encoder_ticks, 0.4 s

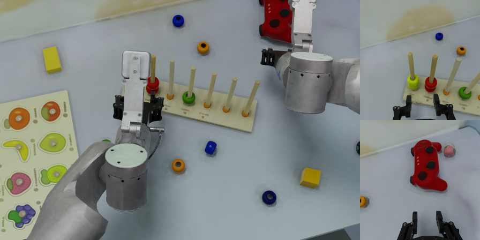R joints 85 46 -115 -97 128 -8 -58, 542 -287 75, 63 -24 -74, -36 -93 0, 33. L joints -34 23 57 -96 -65 35 48, 529 7 69, 78 -23 -59, -31 -95 -5, 40. Camera 131 44 842, 39 -12 -91, -28 -96 0
3016,2573,743,945,3508,1962,1391,33,1664,2311,2700,951,1306,2447,2595,40

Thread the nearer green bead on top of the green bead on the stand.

3016,2573,743,945,3508,1962,1391,32,1765,2356,2671,834,1314,2383,2724,42
